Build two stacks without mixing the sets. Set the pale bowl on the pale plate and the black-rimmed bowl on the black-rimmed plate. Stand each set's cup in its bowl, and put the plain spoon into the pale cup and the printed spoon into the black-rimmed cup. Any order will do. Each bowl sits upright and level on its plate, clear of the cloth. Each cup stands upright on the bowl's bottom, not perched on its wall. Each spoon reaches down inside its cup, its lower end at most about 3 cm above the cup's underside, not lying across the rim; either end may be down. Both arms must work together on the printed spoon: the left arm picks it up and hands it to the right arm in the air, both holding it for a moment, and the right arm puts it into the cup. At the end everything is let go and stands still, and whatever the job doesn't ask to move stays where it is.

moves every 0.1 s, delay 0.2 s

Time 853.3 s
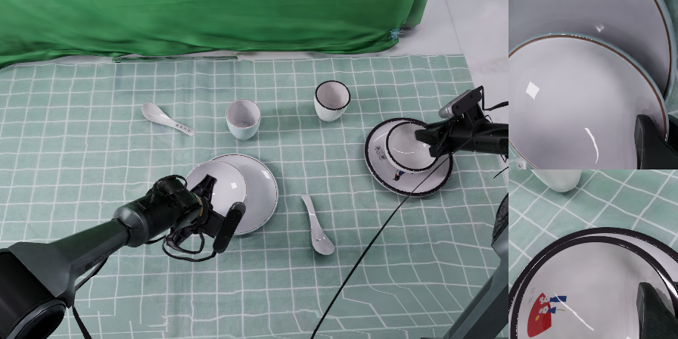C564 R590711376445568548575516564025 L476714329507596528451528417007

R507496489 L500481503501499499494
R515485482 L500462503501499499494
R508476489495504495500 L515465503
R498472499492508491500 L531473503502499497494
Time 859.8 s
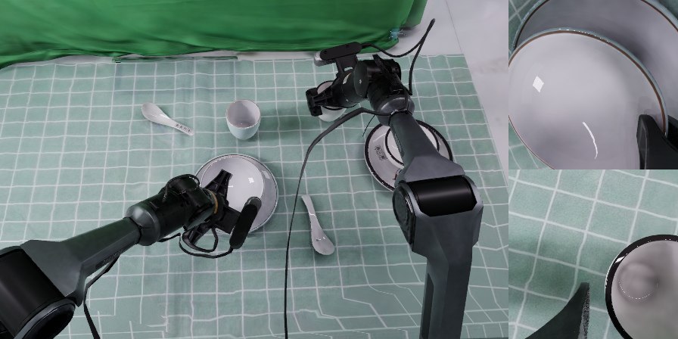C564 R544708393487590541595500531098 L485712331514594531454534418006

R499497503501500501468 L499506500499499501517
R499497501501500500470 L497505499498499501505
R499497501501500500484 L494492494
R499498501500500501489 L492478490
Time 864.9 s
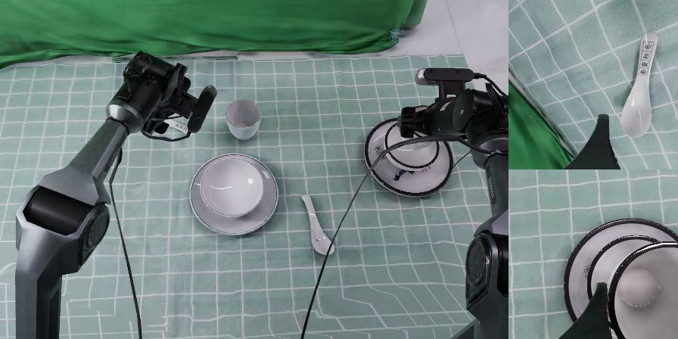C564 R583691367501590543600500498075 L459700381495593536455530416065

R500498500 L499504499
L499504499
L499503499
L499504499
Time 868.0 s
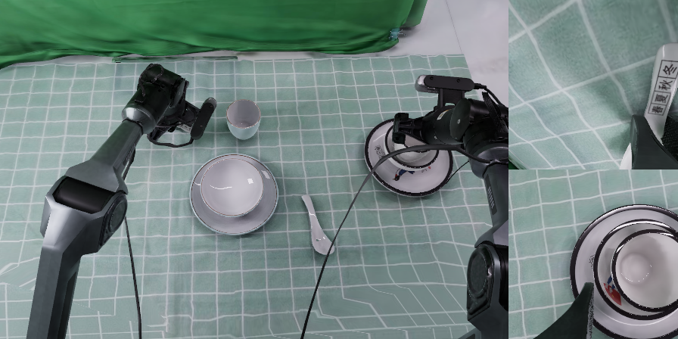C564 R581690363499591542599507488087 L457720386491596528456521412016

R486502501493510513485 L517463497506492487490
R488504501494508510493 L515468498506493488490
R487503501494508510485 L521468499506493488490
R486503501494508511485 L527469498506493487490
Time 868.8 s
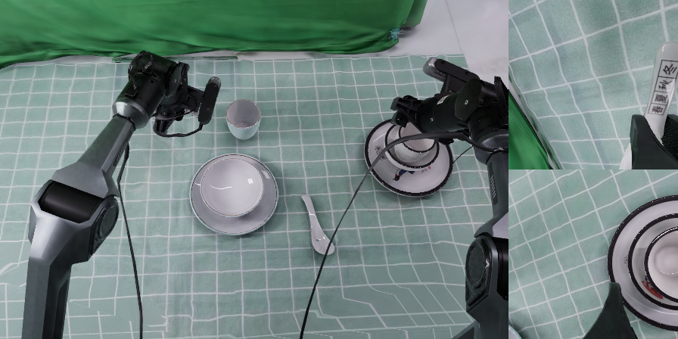C564 R574687365487591539591527468050 L466704385504593535473535410016

R483502503493508512500 L545475495507493486490
R482502503493508512500 L547476496507493486490
R482502503494507511500 L547475497508493486490
R482502503494507511500 L548476496508493486490
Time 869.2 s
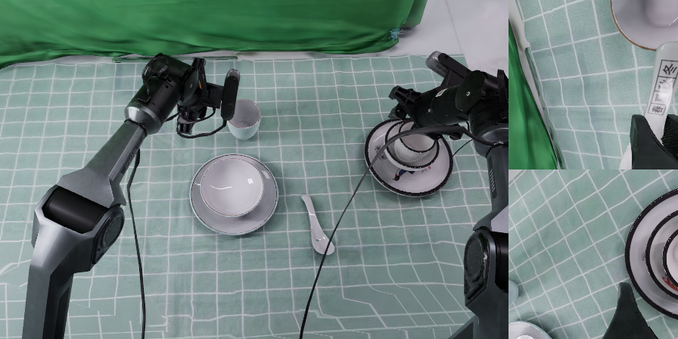C564 R571685367480590538583536458043 L479698383512590542484543411016

R482502503494507511500 L548476497508493486490
R482503503493507512500 L547475498509494486490
R482502503493507512500 L547477498509494486490
R481502503493507512500 L547482497509494486490
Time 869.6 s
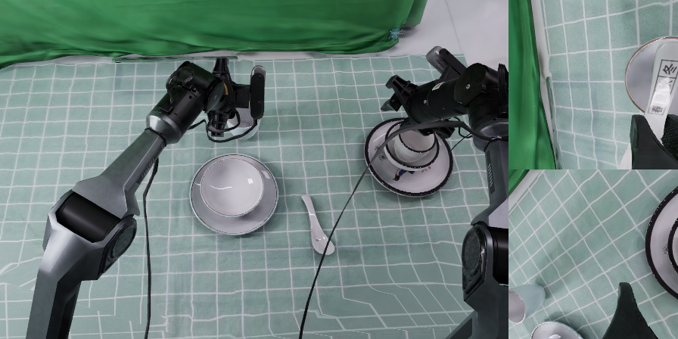C564 R567683369474589538575543450043 L494694382520585549497550414016

R481502503493507511500 L547484497508494486490
R481502503493507511500 L548489498508493486490
R481502503493507512500 L548493498507493485490
R482502503494506512500 L546494498507494485490
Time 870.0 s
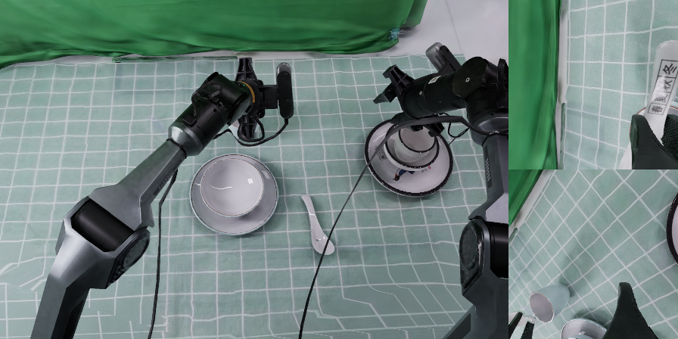C564 R562682371467587538564550441043 L508690381526578557509557418016

R482502503494506512500 L545500500507494484490
R482501503493507512500 L543504502507494484490
R482502503493506511500 L540506503507494484490
R486504501494503508500 L528502502505497489490
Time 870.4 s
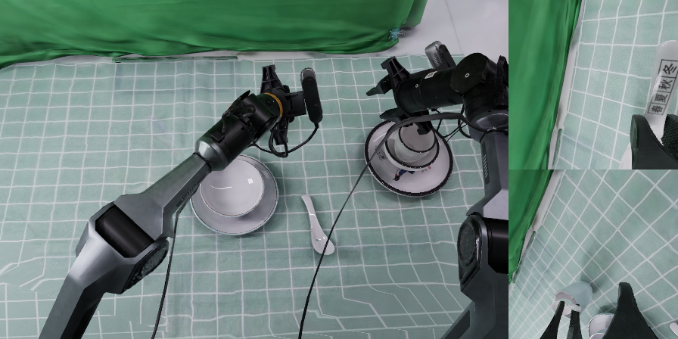C564 R558680373461583539552555434043 L521693381531570565524560424016

R488505500494502506500 L522502502504498490490
R489505499495502506500 L519501503504498491490
R489505499495502506500 L518502503504498490490
R489505499495501505500 L518502502504499491490
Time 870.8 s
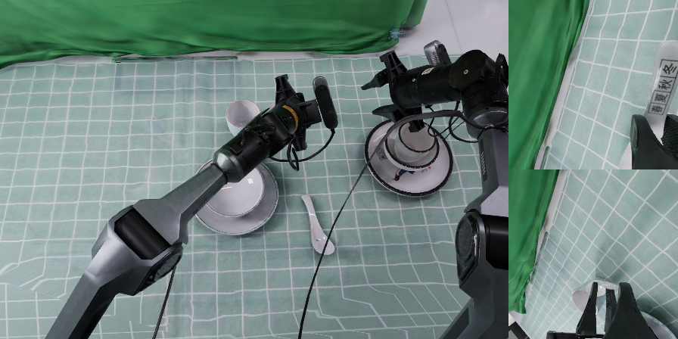C564 R556679375457581539544557430043 L527697382534564569532561427016

R490506499495501504500 L516502501503500492490
R491506499495501504500 L514502500502500494490
R492506499495500504500 L513502499502500494490
R492506500496500504500 L513501499502500494490
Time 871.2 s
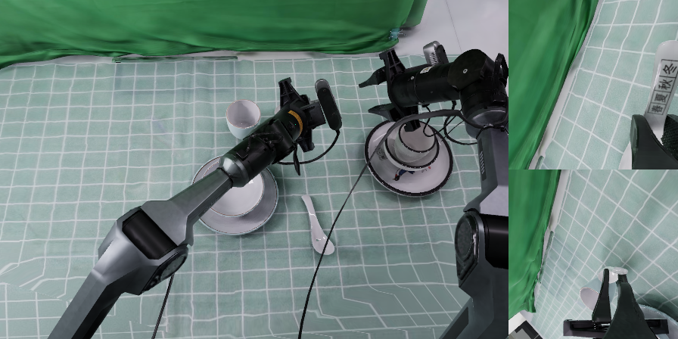C564 R554679375455580539539557428043 L531700384536560571537560430016

R492506499496500504500 L514499499503500494490
R492506498496500503500 L513499498502500495490
R493506498496499502500 L511497498502500496490
R494507498496499501500 L509494498502501496490
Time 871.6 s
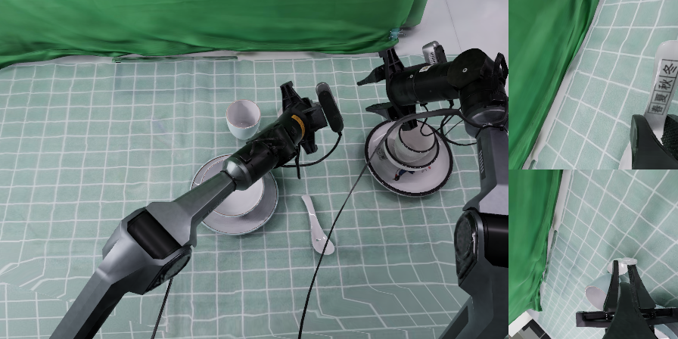C564 R553678376453579540536558427043 L532703384537558572540560431016

R494507498496499501500 L508491498502501496490
R494507498496499501500 L508491498501501497490
R495507498496498501500 L507492498501501497490
R495507498497498501500 L507493498
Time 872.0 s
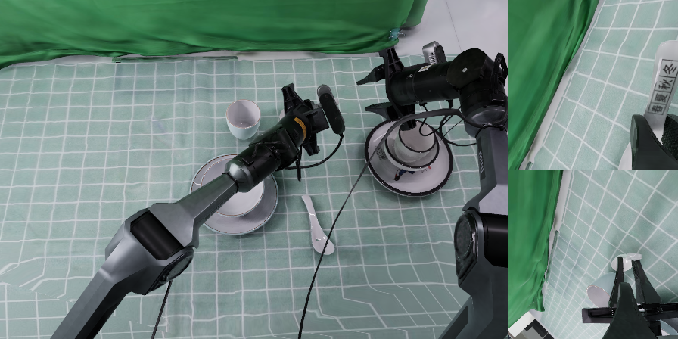C564 R553678376453579540535558426043 L533703384537558573541560431016

R495508497497498501500 L506494497
R495508497496498501500 L506494497
R495508497496498501500 L506494497
R494508497496498501500 L506494497
R494508497497498501500 L506494497
R494507497497498501500 L506494497
R495508497496498500500 L506494497
R495508497496498500500 L506494497
R495508497496498501500 L505495498
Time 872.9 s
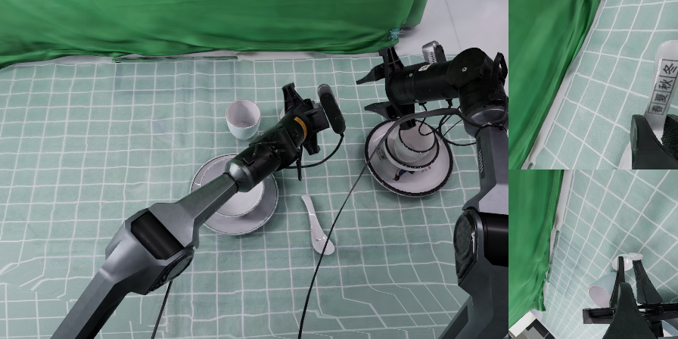C564 R553678376453579540535558426043 L533703384538557573541560431016

R496508497497498500500 L503496499
R496508497497498500500 L501496500
R495508497497498500500 L500496501
R495508497497498500500 L500496501
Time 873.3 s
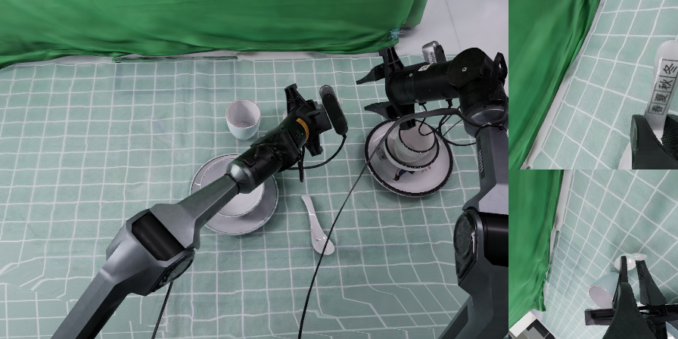C564 R553678376453579540535558426043 L535702384539556573542560431016

R496507497497498500500 L500496501
R496508497497498500500 L500496501
R496508497497498500500 L500496501
R495508497497498500500 L500496501
R496508497497498500500 L500497501
R496508497497498500500 L500497501
R496508497497498500500 L500498501
R496508497497498500500 L500498500
R496508497497498500500
R496507497497498500500
R497506497497498500500
R498504497
R499502498
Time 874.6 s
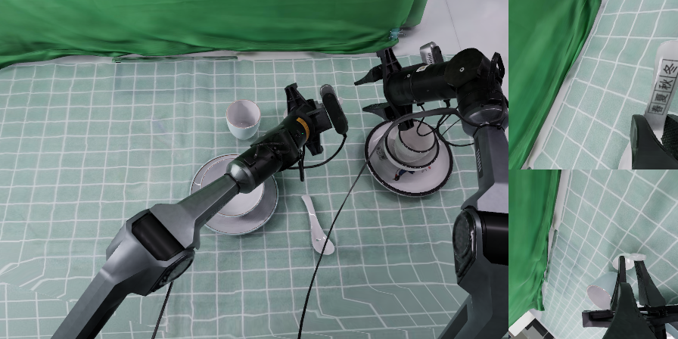C564 R552679376453579538535557426043 L535702384539556573542560431016

hold
hold
hold
hold
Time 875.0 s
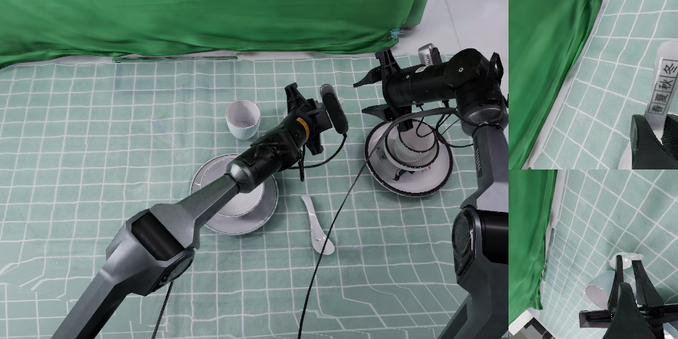C564 R552680375452580537536556425043 L535701384539556573542560432016

hold
hold
hold
hold
R492511505500500500493
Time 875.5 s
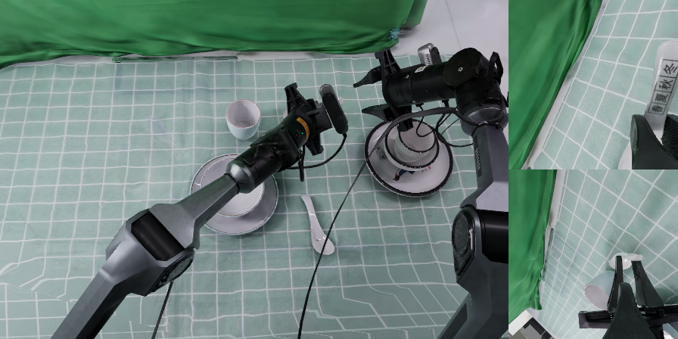C564 R552680375452580537536556426043 L535702383539556573542560431016

R484522511500500500493
R479532515
R479536518
R487525512
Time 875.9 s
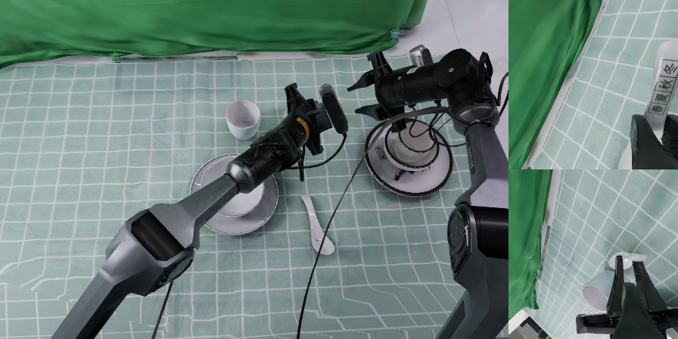C564 R547685377452580535538555426036 L535702383539556573542560431016

R490519509
R490516508
R493513508
R495511506
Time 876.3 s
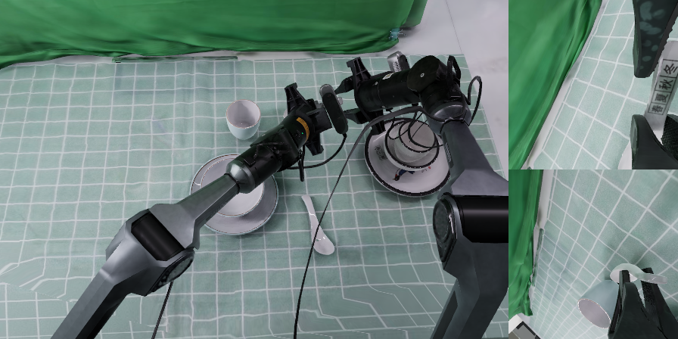C564 R543693380452581535538555426036 L535702383539556573542560431016

R497506504500501501495
R499503503501501501495
R499501503501501501493
R499499503501501501495
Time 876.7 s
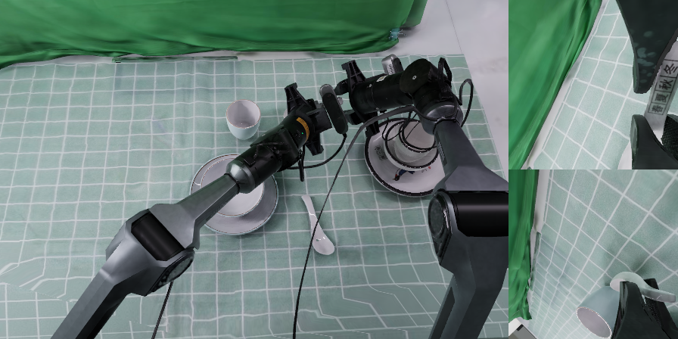C564 R542696381453581534538554425032 L535702383539556573542560431016

R500499503501501501471
R500499503501501501473
R500500501501501501485 L498499502
R499500501501501501486 L498499502
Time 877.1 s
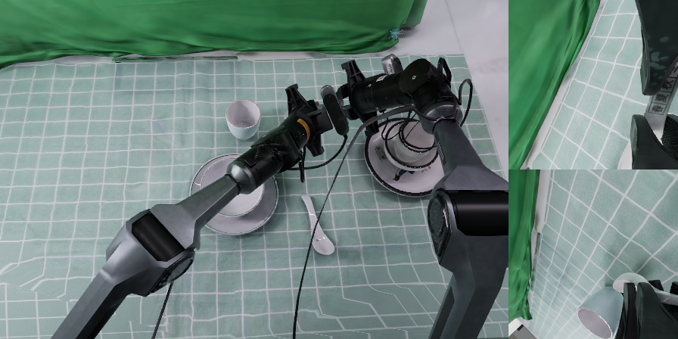C564 R542696382453581535538555425016 L535702383539556573542560431016

R499500501501501501486 L498499502
L498499502
L499499502
L499499502
L499499502
L499499501
hold
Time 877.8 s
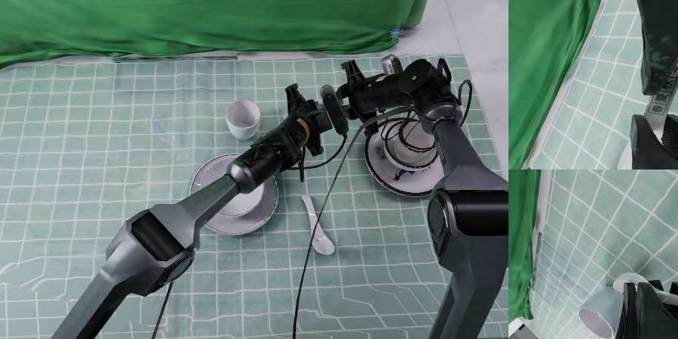C564 R541696382452580535537555425016 L535702383539556573541560431016

hold
hold
L500499501500500500514
L500499501500500500511
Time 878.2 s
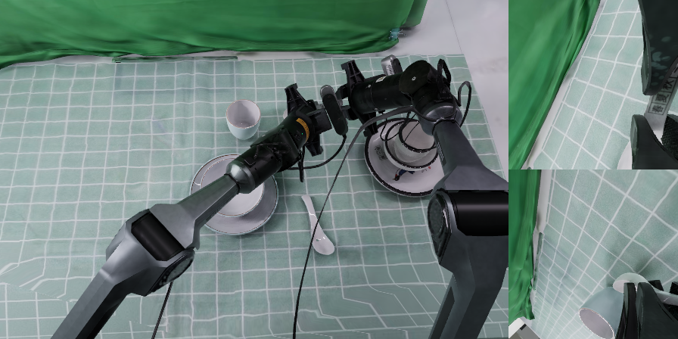C564 R541696382452580536537555425016 L535702383539557573541560431016

L499498500500500500517
L499498499500500500510
R512490496501497495490 L494494491500500500505
R524482492503494490490 L490490483
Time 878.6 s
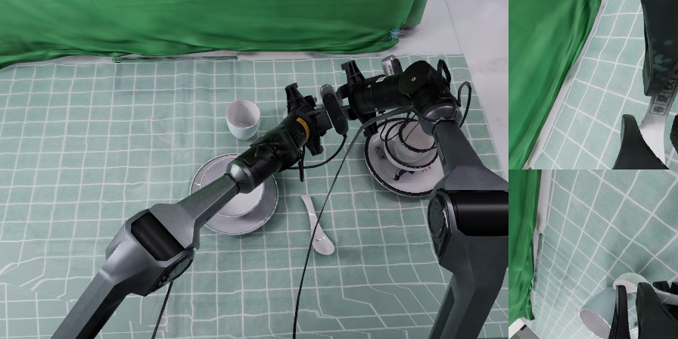C564 R541696382452580536537555425016 L535701383539556573541560432035

R529477489504492487490 L489488480
R535473488505491485490 L486489484495499500500
R537472488505491485490 L482492488489497499500
R535474489504492485490 L478497492486496499500
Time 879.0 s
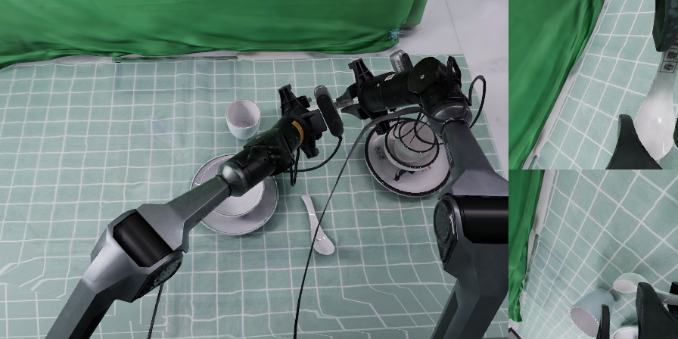C564 R548691379459584536548553430016 L531696378539556573543559432035

R536473489504492485490 L469502496483495500516
R536473488504492484490 L462506500482495501516
R535474488504492485490 L462507500483496501507
R536474488504492484490 L461507500482497501516
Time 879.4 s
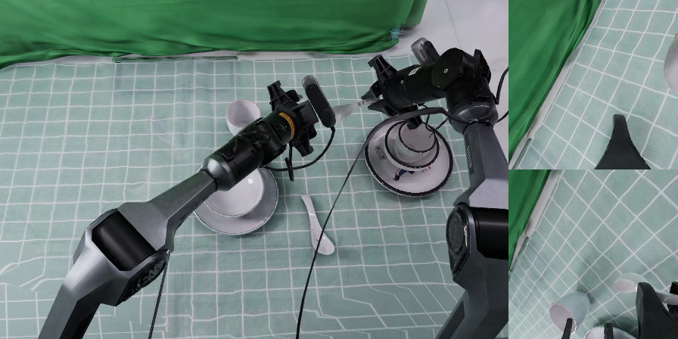C564 R559683376469587538562549438016 L524692376539565566549546426050

R537473488504491484490 L460506499481497500516
R535475488503492485490 L464506497482498500508
R536477488503492484490 L462504498483499499517
R535481489503493484490 L463502498483499499516
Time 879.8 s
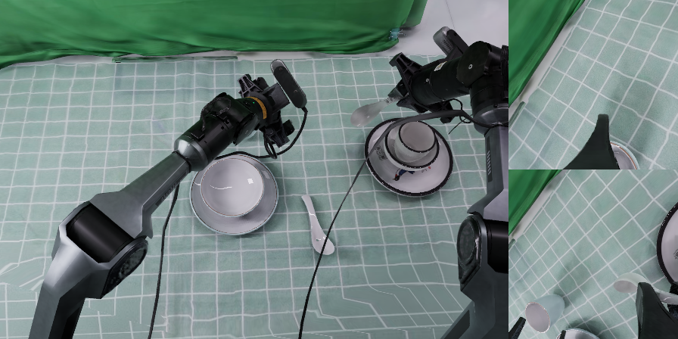C564 R570675373479589540574541447016 L511692377537575554554530421066

R532483490503493485490 L467502497484500499507
R524487493502495490490 L477502497489501499500
R520491494501496491490 L482503496490501499516
R518493495501497492490 L485503495491502499516
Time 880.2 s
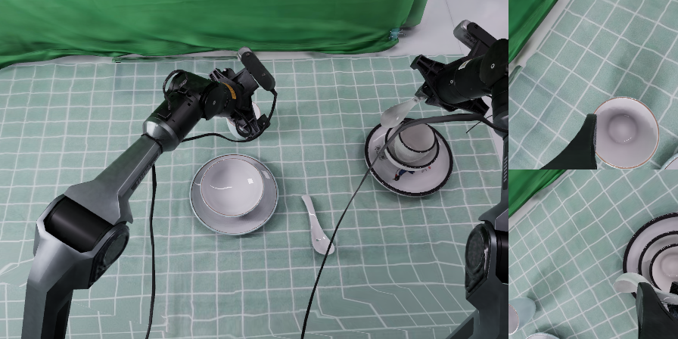C564 R579670371489590542583532455016 L499691378538582544558516420082

R518494496501497492490 L486503495491502499508
R517495496501497493490 L487504496492502499500
R515496496501498494490 L488504497493501499500
R513497497501498494490 L490505496494502500500
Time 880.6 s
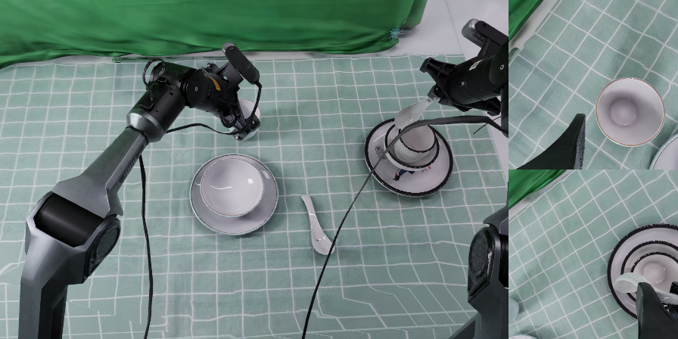C564 R583669370493590543587526458016 L495691377540584538559508419098

R513498498501499494490 L492505496494502500500
R513498498501499494490 L492505496494502500500
R513498498501499495490 L492505496494502500500
R510498498501499496490 L495507496495502500500
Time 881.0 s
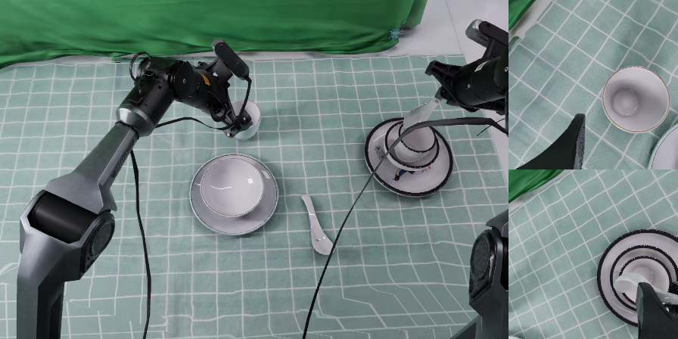C564 R586668369497590544589522461016 L491690377541585534559504420098

R508498499 L498508496496502500500
R506499500 L500508496497503501500
R506499500 L500508496497503501500
R506498500 L501508496497503501500
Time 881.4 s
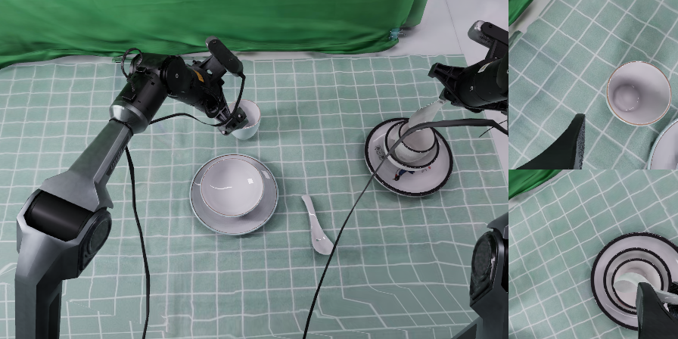C564 R587668368498590544590521462016 L490690377541585533560502420098

R505499500 L501508496497502501500
R506499500 L501508496497502501500
R506499500 L501509496497502501500
R505499500 L500509496497502501500
R505499500 L500509496497502501500
R505499500 L500509496497502501500
R505499500 L500509496497503501500
R505499500 L500509496497503501500
R505499500 L500508497497502501500
R504499500 L500508497497502501500
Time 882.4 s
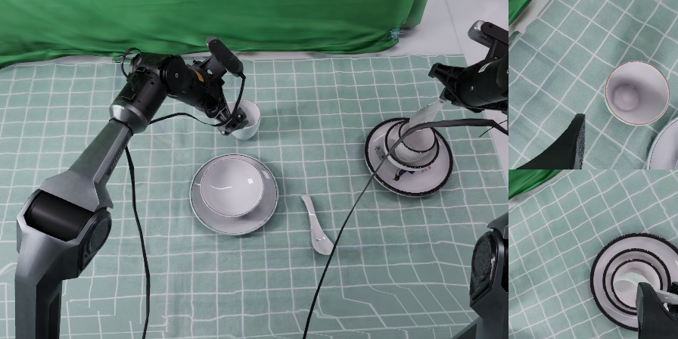C564 R588668369499590544590520462016 L490690377542585532559502419098

R502499500 L500508498
L500507498
L500507498
L500507498
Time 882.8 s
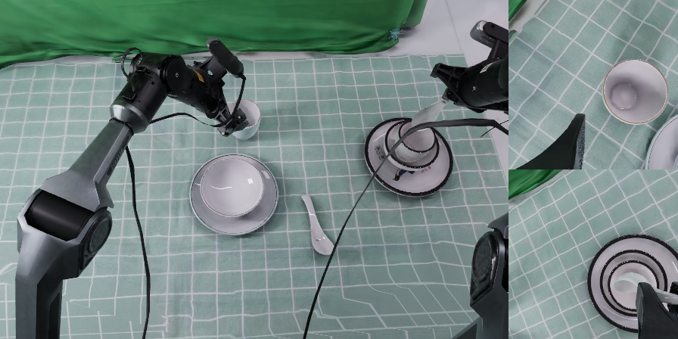C564 R588668368499590544590520462016 L490690376542585532559501419098

L500507498
L500507498
L500507498
L500506499
L500503499
hold
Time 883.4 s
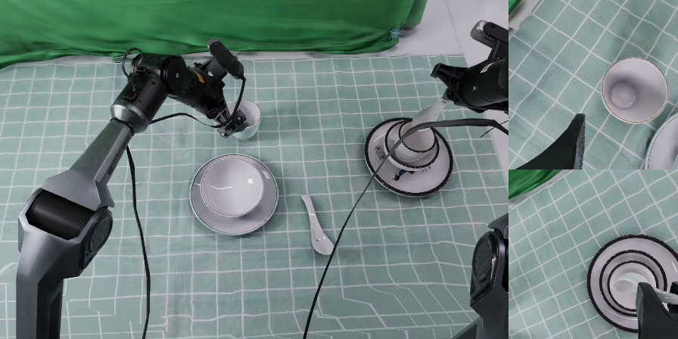C564 R588668368499590544590520462016 L490691376542586530558500419098

hold
hold
R501514501 L506509503
R501529501 L511518506
R501532501 L511519506
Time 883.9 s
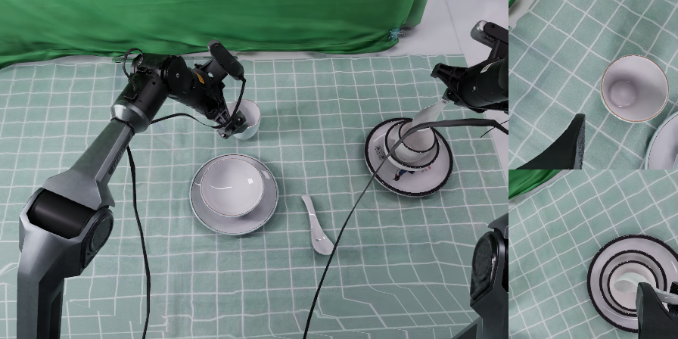C564 R589668369500589545590520462016 L490692376541586529558500418098

R500537501 L514522507
R499540502 L518522508
R499536502 L517518508
R498530501 L517518507
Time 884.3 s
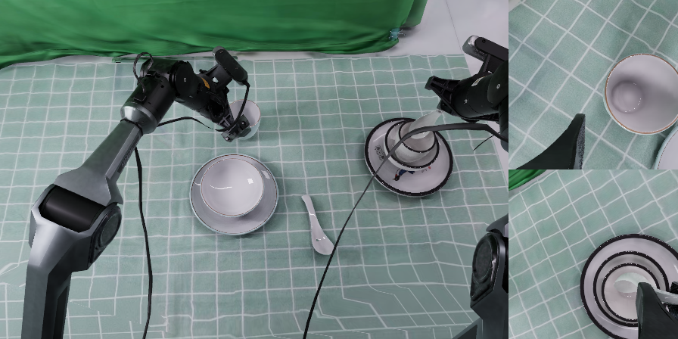C564 R590679369501589545591518462016 L493700378541587528558499418098

R497527501 L517518506502500499500
R497522501 L515513506
R497519500 L512510505
R496514500 L508504504502500499494
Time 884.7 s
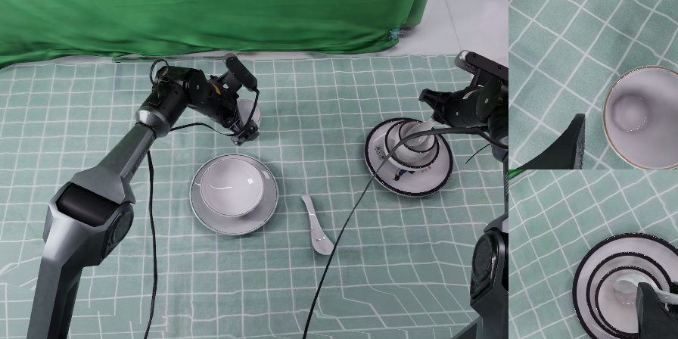C564 R590686369501589546591518462016 L497707380541587528557499418098

R496510499 L506500503502499499494
R496509499499501502514 L505498502502499499464
R496509499499501502512 L504498502502499499466
R496507498499501502518 L504498501502500499481
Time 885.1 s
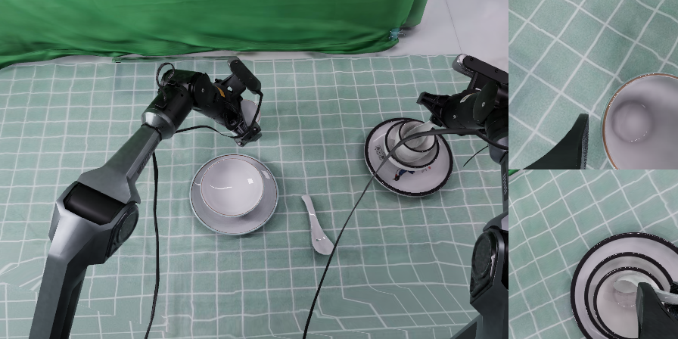C564 R590688369501589546591518462018 L498708380541587528557500418078

R496506497498501503510 L504499501501500499488
R495492490498500503505 L502488502501499499487
R495478483498500503500 L499477504502498499487
R488479475494496502500 L497468493
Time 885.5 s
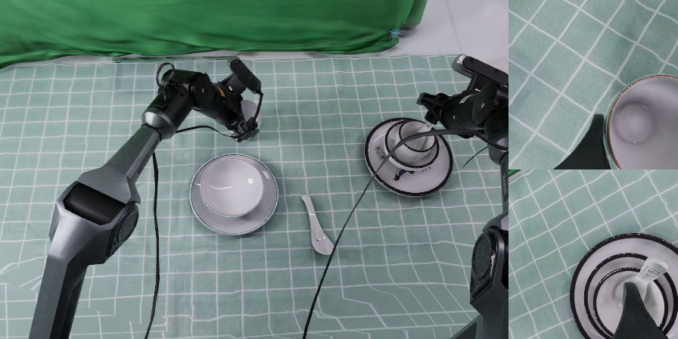C564 R590687369501589546591518462036 L498708381542586528557500418072

R480486471491491501500 L496462482502500499490
R480496476491490500500 L496465482
R473505477490489500508 L497468477503501499490
R466511476489488500508 L498470472503501499490
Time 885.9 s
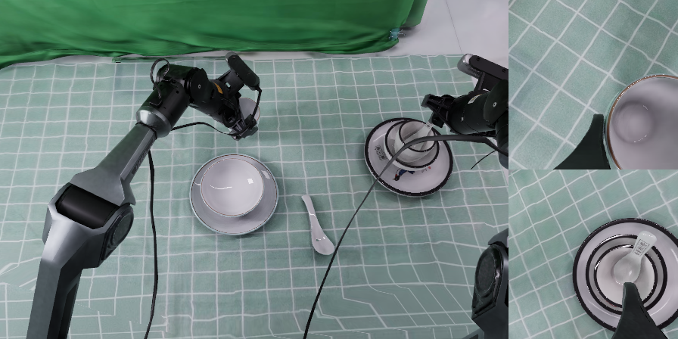C564 R587680362499591542593517466036 L496700377542586528557499418072

R466514476489488500500 L500474473503501499490
R464517476488488501508 L501476473504501498490
R462519476488488501508 L500479471504501498490
R462519476488488500500 L500482471503501498490
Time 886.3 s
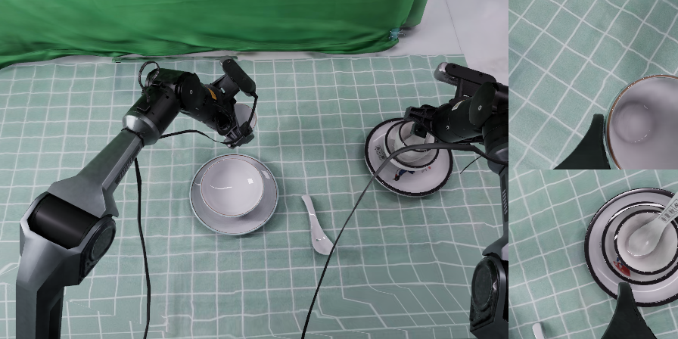C564 R578682356495594534596514477048 L495694367541587527556499417072

R461519475488488500508 L500486469503502498490
R461520475488488500507 L500490468503502498490
R463520475489488500500 L500493469503502499490
R463520475489488500508 L500496469503502499490
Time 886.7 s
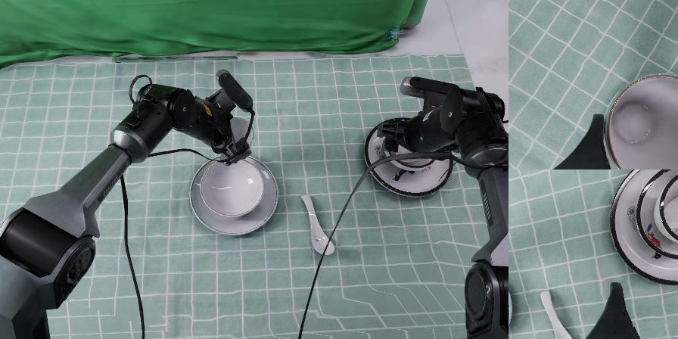C564 R566687350491597524599512489058 L493692356542587526555498416072

R462520474488488500508 L499498468503501498490
R464519475488488500500 L499500470504501498490
R463521474488488500500 L501497481504501498490
R464523474487489499500 L503493493504501498490
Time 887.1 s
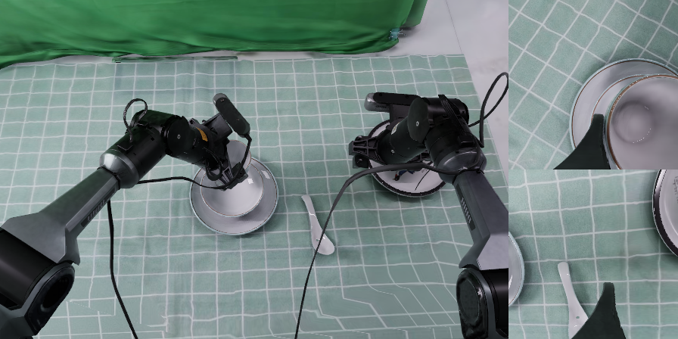C564 R554690344489598515599511502066 L492694345542588525553498416072

R466523474488489499500 L504491500504500498490
R476519479490493499500 L503491501504500498490
R481518481490494499500 L503492501503500498490
R483517482490495500500 L503492501503500498490
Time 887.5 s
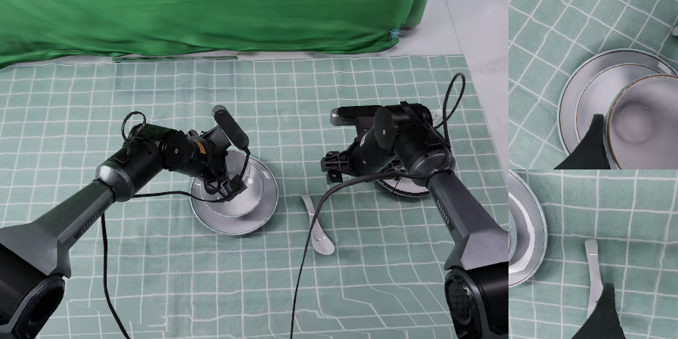C564 R543695339488599508598511514066 L492694343542587525553499415072

R484516482491495500500 L503492501503500498490
R485514483491496500500 L503493501503500498490
R487513484492496499500 L503493501503500498490
R489513485492497500500 L503493501503500498490
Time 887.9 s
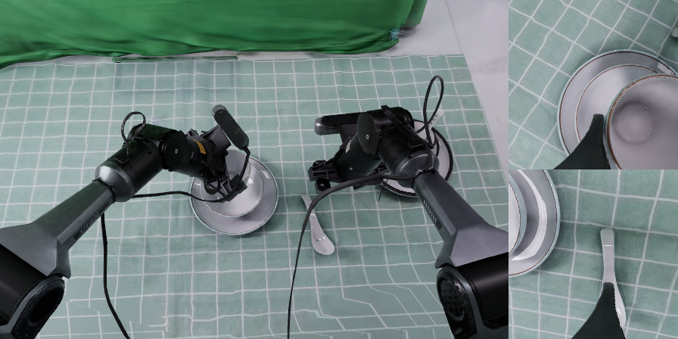C564 R539697337489599503598511519066 L492694343542587525553499415072

R489511486493497500500 L502493501503500498490
R490511486493497500500 L502493501503500498490
R490511485492497500500 L502493501503499499490
R491511486493498500500 L502492502503499499490
